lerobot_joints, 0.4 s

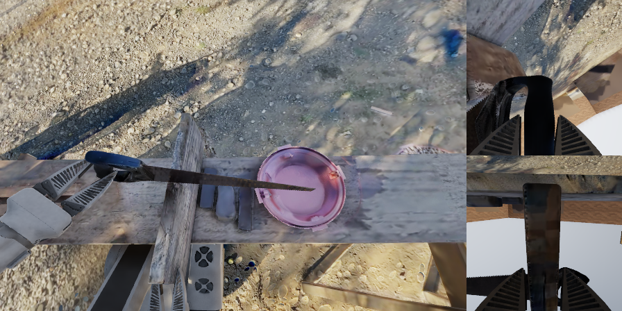R joints -119 -22 -31 -61 157 -75 56, 273 -186 111, 99 6 13, -6 100 1, 47. L joints 50 42 63 -146 115 -57 -65, 503 -59 307, 84 -37 -40, 53 73 43, 45. Camera 329 -384 746, 42 4 -90, 1 -100 -4
{"right_j1.pos": -118.7, "right_j2.pos": -21.8, "right_j3.pos": -31.5, "right_j4.pos": -60.5, "right_j5.pos": 157.2, "right_j6.pos": -75.0, "right_j7.pos": 55.6, "right_grip.pos": 39, "left_j1.pos": 49.9, "left_j2.pos": 42.1, "left_j3.pos": 63.0, "left_j4.pos": -146.1, "left_j5.pos": 114.8, "left_j6.pos": -57.3, "left_j7.pos": -64.6, "left_grip.pos": 38}

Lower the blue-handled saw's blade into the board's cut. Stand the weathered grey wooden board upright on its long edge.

{"right_j1.pos": -118.5, "right_j2.pos": -21.7, "right_j3.pos": -31.4, "right_j4.pos": -60.4, "right_j5.pos": 157.4, "right_j6.pos": -75.2, "right_j7.pos": 55.7, "right_grip.pos": 18, "left_j1.pos": 51.8, "left_j2.pos": 44.8, "left_j3.pos": 65.9, "left_j4.pos": -145.8, "left_j5.pos": 121.3, "left_j6.pos": -53.5, "left_j7.pos": -62.4, "left_grip.pos": 18}
